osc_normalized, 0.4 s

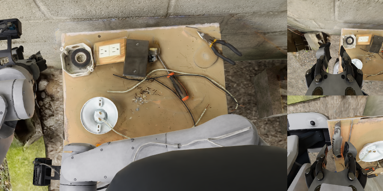R 167 200 42, 0 12 -99, 100 -5 0, 51. L 440 307 186, 58 5 -82, 9 -100 0, 27. Camera 192 38 1065, 16 -1 -99, -4 -100 0

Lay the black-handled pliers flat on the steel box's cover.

[0.145, -0.188, 0.318, 0.005, -0.003, -0.051, 0.14, 0.000, 0.000, 0.000, 0.000, 0.000, 0.000, 0.55]
